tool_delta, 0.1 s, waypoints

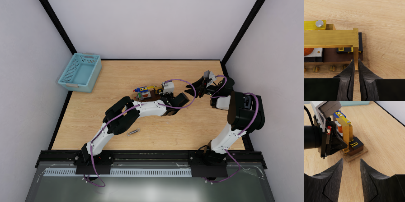R 208 682 480, -95 -1 30, 30 3 95, 30. L 73 770 493, -21 34 92, 98 1 22, 5. Camera 849, 0 86 50, 100 0 0

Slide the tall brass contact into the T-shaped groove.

R500500500500500500501 L505497506504508497495
